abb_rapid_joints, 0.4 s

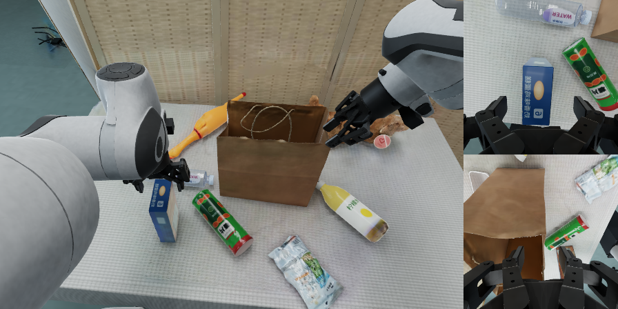R joints 11 -12 -13 -129 30 113 31, 478 -169 322, -1 50 -87, -100 2 3, 45. L joints 17 -33 -22 -160 -15 128 -45, 349 225 218, 1 -1 -100, 14 -99 1, 85. Camera 7 40 789, 63 3 -78, 9 -100 3
T_ROB_R: MoveAbsJ [10.6,-11.6,-13.2,-129.5,30.0,113.2,31.2], vmax, fine, tool0;
T_ROB_R: g_MoveTo 45.1;
T_ROB_L: MoveAbsJ [17.4,-32.5,-22.2,-159.6,-15.4,128.4,-45.3], vmax, fine, tool0;
T_ROB_L: g_MoveTo 85.0;

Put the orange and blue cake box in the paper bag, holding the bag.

T_ROB_R: MoveAbsJ [10.6,-12.1,-13.1,-129.9,30.0,113.3,31.4], vmax, fine, tool0;
T_ROB_R: g_MoveTo 45.0;
T_ROB_L: MoveAbsJ [18.0,-31.1,-22.6,-158.8,-14.7,128.4,-45.4], vmax, fine, tool0;
